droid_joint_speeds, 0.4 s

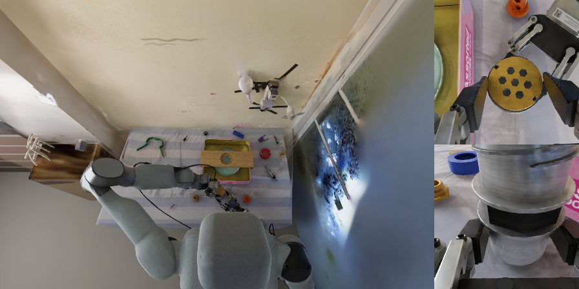R joints -95 69 8 110 -1 0 -14, 316 32 24, 68 64 -34, 69 -73 0, 56. L joints -52 -50 118 -121 -69 9 14, 311 30 110, -2 -53 -85, -100 3 0, 55. Camera 36 25 1293, 43 1 -90, 0 -100 -1

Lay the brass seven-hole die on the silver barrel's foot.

[0.00, 0.00, 0.00, 0.00, 0.00, 0.00, 0.00, 0.58, 0.01, -0.01, -0.01, 0.01, 0.00, 0.00, 0.00, 0.60]
